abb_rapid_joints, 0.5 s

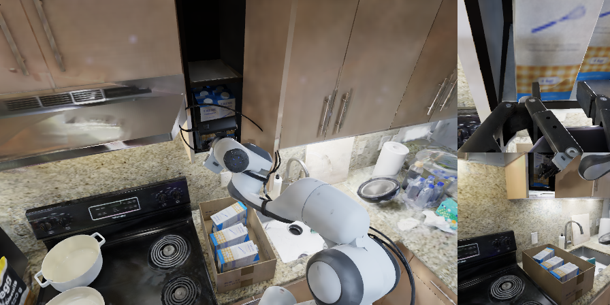R joints 56 -34 -46 -126 -78 161 -123, 617 56 652, 93 8 -36, 10 -99 4, 45. Camera -253 157 1198, 81 -15 -57, -18 -98 -1
MoveAbsJ [56.1,-34.5,-46.1,-126.4,-78.4,161.1,-123.5], vmax, fine, tool0;
g_MoveTo 45.0;

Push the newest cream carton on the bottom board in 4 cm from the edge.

MoveAbsJ [60.4,-27.5,-52.1,-121.1,-76.0,167.8,-122.4], vmax, fine, tool0;
g_MoveTo 26.1;
